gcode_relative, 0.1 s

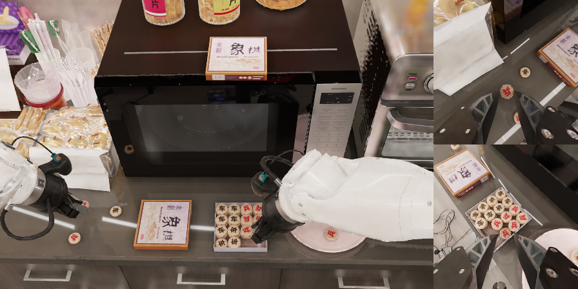R 477 -31 46, 27 32 -91, 77 -64 1, 29. L 520 368 46, 34 -26 -90, -61 -79 0, 25. Camera 2 0 847, 65 7 -75, 5 -100 -5

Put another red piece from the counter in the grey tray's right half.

T1 G91 G1 X0.2 Y-8.7 Z4.1 A0.0 B0.0 C-0.5 S38.1
T2 G91 G1 X-6.4 Y-25.7 Z3.3 A-0.1 B0.3 C-0.2 S20.8
